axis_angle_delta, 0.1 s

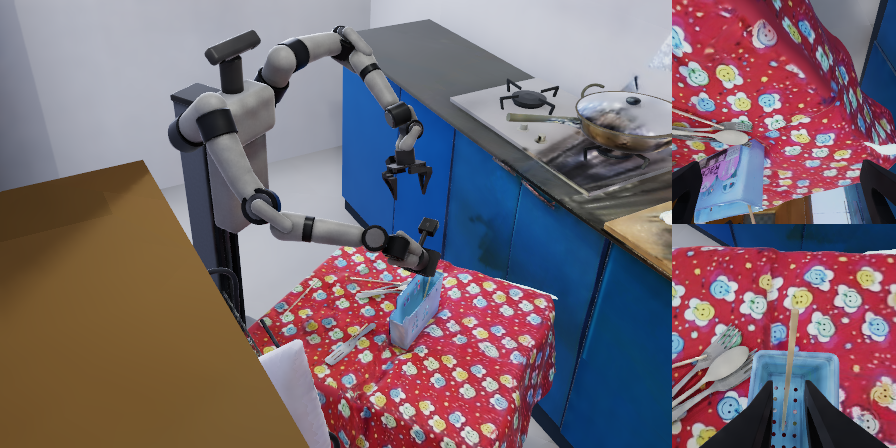R 563 71 145, -3 71 -71, 100 8 4, 18. L 374 305 184, 30 -21 -93, 57 82 0, 89. Camera 1190 -1269 1278, -47 68 -56, 82 57 0

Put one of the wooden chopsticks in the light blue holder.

right position: -1.6 -0.6 0.4; rotation: -0.37 -0.42 0.83 9.0; gripper: 2.0
left position: 0.0 0.0 0.0; gripper: 8.9
